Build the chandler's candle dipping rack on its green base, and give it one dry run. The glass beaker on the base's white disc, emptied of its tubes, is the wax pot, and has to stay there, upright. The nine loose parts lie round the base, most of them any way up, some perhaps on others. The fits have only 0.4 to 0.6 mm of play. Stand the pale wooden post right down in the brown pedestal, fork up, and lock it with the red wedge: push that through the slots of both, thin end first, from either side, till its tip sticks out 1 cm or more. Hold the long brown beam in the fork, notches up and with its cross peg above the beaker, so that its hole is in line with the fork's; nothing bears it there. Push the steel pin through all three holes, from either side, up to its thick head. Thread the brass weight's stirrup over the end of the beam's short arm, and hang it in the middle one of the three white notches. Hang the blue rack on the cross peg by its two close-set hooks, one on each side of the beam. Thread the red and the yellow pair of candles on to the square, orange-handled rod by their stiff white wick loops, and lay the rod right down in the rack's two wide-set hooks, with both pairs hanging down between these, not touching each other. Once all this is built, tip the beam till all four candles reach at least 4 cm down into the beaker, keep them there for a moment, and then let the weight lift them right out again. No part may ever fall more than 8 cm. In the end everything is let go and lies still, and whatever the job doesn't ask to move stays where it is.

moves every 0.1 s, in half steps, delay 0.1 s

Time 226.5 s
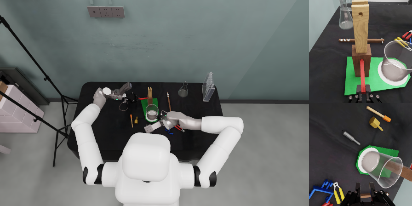C558 R512782391476587544458450576019e602699341 L479783437586550513515500401008e410717353

L510498503
L510498503
L508498501
L504498502
L502498502
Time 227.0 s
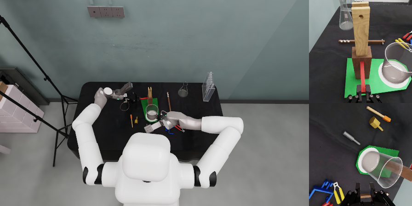C558 R512782391476587544458450576019e602699341 L480783437586550513515500401008e411717353

L504498502
L502498502
hold
L508498501
L514498502
L519498504
L521498504
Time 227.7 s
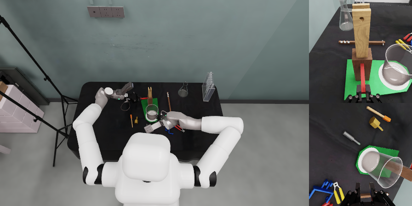C558 R512782391476587544458450576019e602699341 L482783437586550513515499401008e412717354

L519500504
L518500502
L518500502
L517500504
L512498503
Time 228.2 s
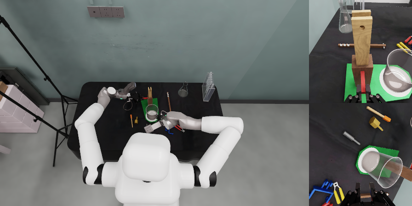C558 R512782391476587544458450576019e602699341 L487783438586550513515500401008e414717355

L510500501
L512500503
L512500503
L510500503
L510500503
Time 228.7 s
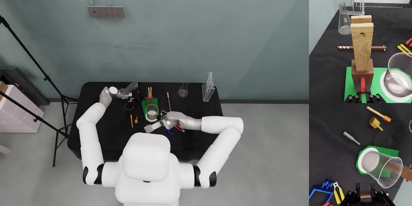C558 R512782391476587544458450576019e602699341 L490783439586550513515500401008e416717355

L506500501
hold
hold
hold
L500500500500500500514
L500500500500500500511
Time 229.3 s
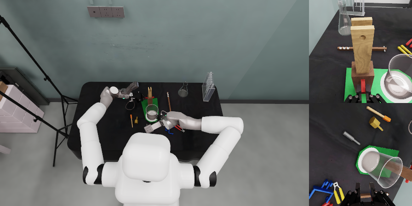C558 R512782391476587544458450576019e602699341 L491783439586550513515500401009e416718355

L500500500500500500507
hold
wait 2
L488492497
L473484495
L459476495500500502500
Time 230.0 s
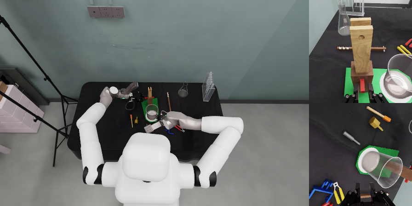C558 R512782391476587544458450576019e602699341 L490783438586549513515499401018e416717355

L453474494498500504500
L469484496
L490494497
L501502494
L500502496
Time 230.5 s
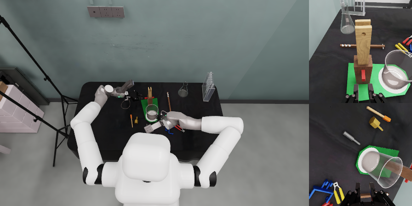C558 R512782391476587544458450576019e602699341 L483778438585550513516499401018e410713354

L496502498
L496502498
hold
hold
R516500518
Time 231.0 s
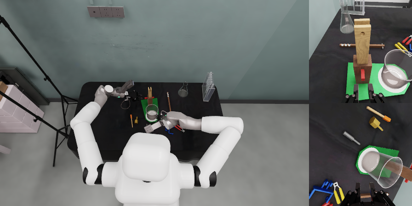C558 R512782391476587544458450576019e602699341 L483778438585551513516499401018e410713354

R535500538
R548500551
R544498549
R537498540
R530498533
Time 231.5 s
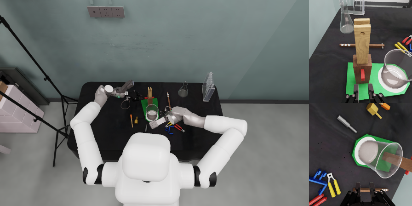C558 R520782400475587543458450576019e605698338 L483778438585551513516499401018e410713354

R521498522
R516498518
R514498516
R514498516
R514498512
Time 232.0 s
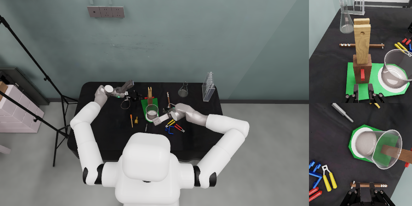C558 R524782405475587544458450576019e606697337 L483778438585551513516499401018e410713354

R512498513
R512498513
R512498513
R509498509
R505498505
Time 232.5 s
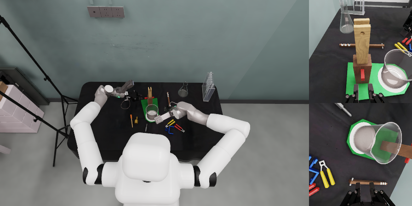C558 R527782408475587544458450576019e607697336 L483778438585551513516499401018e410713354

hold
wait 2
R524498499
R542498499
R548500500
R526500499
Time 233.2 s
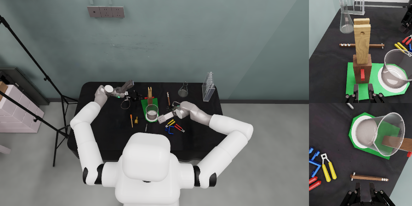C558 R533782408476587544458450576019e610697333 L483778438585551513516499401018e410713354

R522498497
R522498497
R524498501
R518500500
R516500500
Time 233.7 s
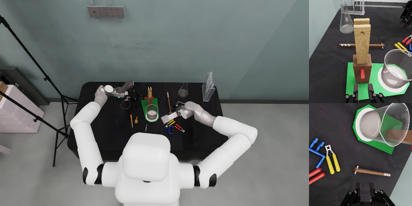C558 R538782408476587544458450576019e613696330 L483778438585551513516499401018e410713354

R516500500
R516498500
R516498500
R510498501
hold
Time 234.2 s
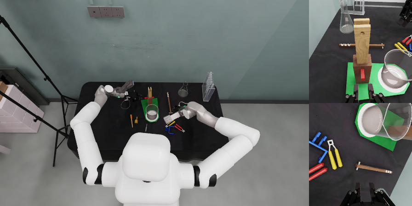C558 R542782408476587544458450576019e615696327 L483778438585551513516499401018e410713354

hold
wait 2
L504500500e500502500
L511500495500504500500e502508500
L521498489502506498500e504516500
L529496488502506496500e504524498
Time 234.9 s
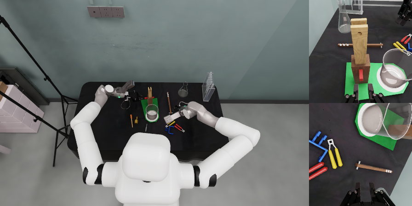C558 R542782408476587544458450576019e615696327 L483778437585552511513500401018e410714353

L535492486500508496500e506532497
L533490488500508496500e507536495
L530486494501504494500e507538493
L520488500501502494500e507540491
L510490503e507542489
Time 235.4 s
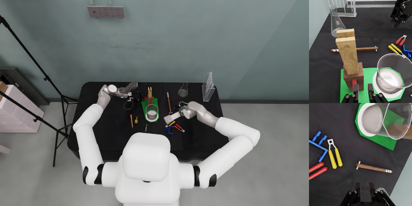C558 R542782408476587544458450576019e615696327 L489778434586551507508500400018e410721352

L499492508500496496500e506542487
L490494513500492496500e502540486
L483494512500492496500e502536486
L477498513498490496500e502532486
L479500513498492496500e503526488
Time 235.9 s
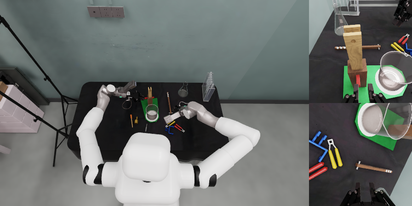C558 R542782408476587544458450576019e615696327 L485778436585552510511500401018e411731349

L485502508500494496500e503520492
L491502507500494498500e501514494
Le502506496
hold
hold
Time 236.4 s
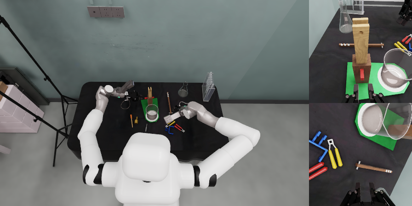C558 R542782408476587544458450576019e615696327 L483778437585551513515500401018e412735347

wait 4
L501498494505504505506
L503496490509510511506
L502496482515516520500
L503492477519520526500
L505490473519522526500
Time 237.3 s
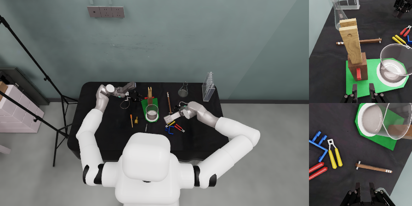C558 R542782408476587544458450576019e615696327 L483778435580559511507509401023e409733347

L505492473519522526500e474464501
L502494469519522526500e472462501
L500498468519524528500
L504498467519524526500
L506496465519524524500
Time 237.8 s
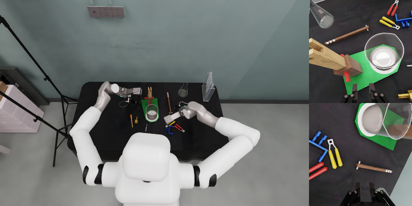C558 R542782408476587544458450576019e615696327 L483777428566574508484525404023e404726347

L503496461519526524500
L505498459519526524500e478462499
L505500459519526522500e480458498
L501502458519526524500
L503502457519526524500
